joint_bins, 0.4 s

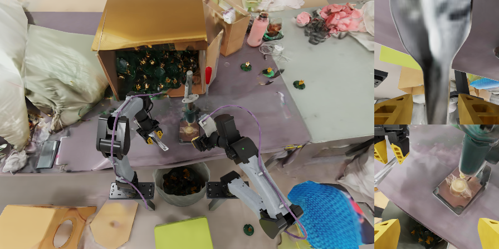R joints 28 42 52 -53 -13 -9, 183 -92 246, 52 53 -67, 69 -72 -3, 67. L joints -9 103 74 -82 24 -44, 226 124 109, -39 -34 -85, 64 -77 1, 37. Camera -192 -19 1002, 49 -2 -87, -1 -100 1

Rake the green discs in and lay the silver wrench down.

157 123 111 153 132 132 153 124 118 118 138 145 91 0
